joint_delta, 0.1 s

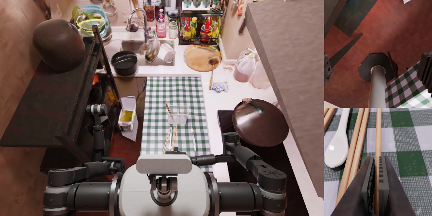R joints -50 91 -6 -91 -4 95 99, 394 -85 17, 70 -5 -71, -7 -100 0, 4. L joints -112 -103 92 -107 15 129 -38, 479 424 147, 1 0 -100, 65 -76 1, 80. Camera -132 1 1359, 56 1 -83, 0 -100 -1

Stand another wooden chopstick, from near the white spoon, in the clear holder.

R500500500500500500500496
